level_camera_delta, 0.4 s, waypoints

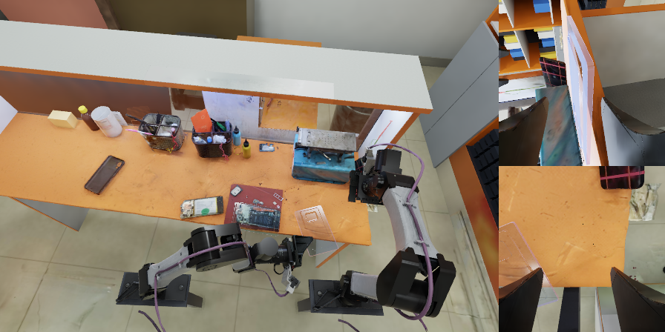R 369 823 354, 5 91 40, 99 0 -13, 65. L 199 938 235, 97 21 8, -21 98 -2, 51. Camera 955, -1 86 51, 100 1 0

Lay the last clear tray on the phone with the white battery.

R500500500500500500499 L499510495500502502477
